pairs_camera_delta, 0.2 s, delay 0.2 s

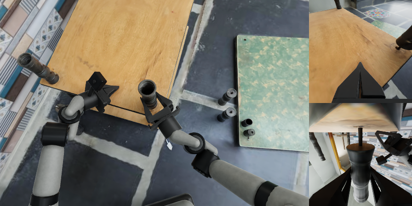R -17 -19 562, -55 -80 25, -83 54 -12, 42. L -137 -52 657, 69 -39 61, 62 76 -22, 0. Base. Camera 982, -4 -28 -96

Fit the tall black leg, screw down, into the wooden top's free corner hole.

R: position x=+3 y=-1 z=+7 rotation rx=+0.4 ry=-0.2 rz=+0.7 grip=-42 | L: position x=-1 y=+11 z=+19 rotation rx=-2.3 ry=-0.8 rz=-0.2 | base forward=+0 left=+0 turn_left=+0.0
